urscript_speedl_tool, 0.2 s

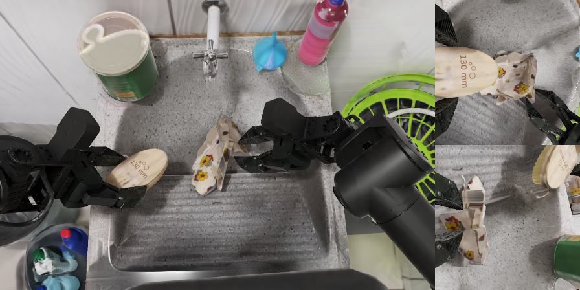R 49 823 217, -65 75 12, 26 7 96, 31. L -156 764 153, 54 81 20, 61 -22 -76, 69. Camera 822, 0 96 27, 100 0 0

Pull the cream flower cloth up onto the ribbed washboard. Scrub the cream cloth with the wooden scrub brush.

speedl(in_tool([0.002, -0.108, -0.033, 0.02, -0.12, 0.34]), a=5) # right
rq_move(255) # right
speedl(in_tool([0.000, 0.000, 0.000, 0.00, 0.00, 0.00]), a=5) # left
rq_move(179) # left
